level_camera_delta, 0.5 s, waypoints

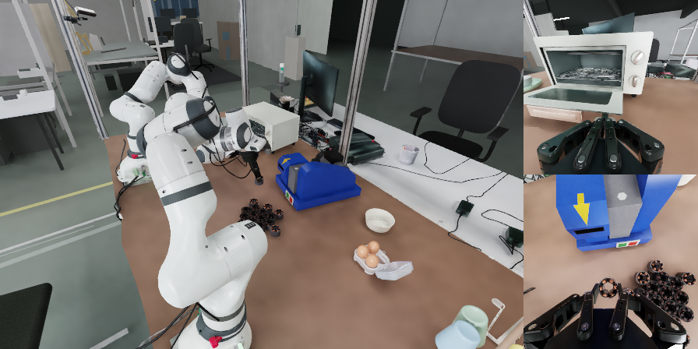R -15 728 1076, 29 96 8, 25 0 -97, 44. L -98 808 1490, 63 29 72, 76 -2 -65, 0. Camera 853, 0 55 83, 100 0 0

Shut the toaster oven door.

R420510440499546500460 L520430530501501502500
